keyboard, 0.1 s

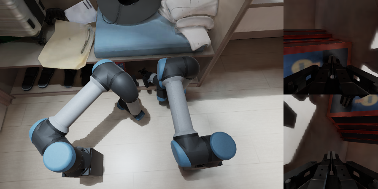R -22 1114 794, -62 42 66, -29 -91 31, 1. L -173 1113 772, -31 42 85, 14 91 -39, 1. Camera 1175, -1 89 46, 100 1 0

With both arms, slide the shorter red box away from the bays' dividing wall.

R> x1 L> d3 w6 x1
